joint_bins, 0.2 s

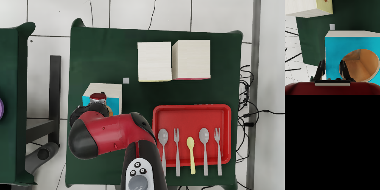R joints -1 -45 3 104 -13 12 206, 638 165 211, 35 -1 -94, -93 6 -35, 27. Camera 666 35 1050, -2 -1 -100, -1 -100 1

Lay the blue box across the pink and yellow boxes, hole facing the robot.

116 105 126 154 112 90 128 0
